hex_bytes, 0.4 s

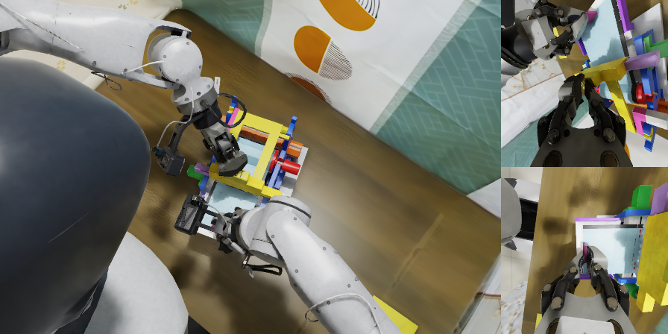R -62 986 216, -46 86 20, 36 -2 93, 3. L -33 912 321, 40 72 -58, -41 70 58, 0. Camera 1105, 0 94 33, 100 0 0

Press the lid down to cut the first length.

7FF7FC8038097FF7FEFFF7F67157047F77FD803FEE
